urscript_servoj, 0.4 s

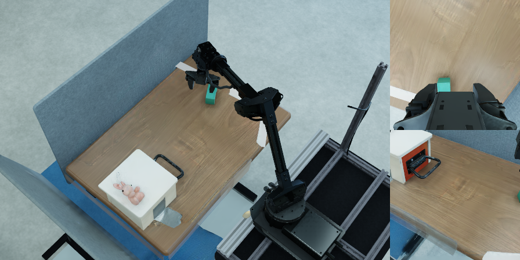R joints -19 34 -24 4 80 -141, 404 -131 112, 2 5 -100, 86 50 4, 53. Camera -193 555 1238, 37 -41 -83, -74 -67 0
servoj([-0.3344, 0.5973, -0.4107, 0.0711, 1.4001, -2.4668])
rq_move(12)

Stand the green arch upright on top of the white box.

servoj([-0.4234, 0.7429, -0.6046, 0.0169, 1.4366, -2.5736])
rq_move(10)
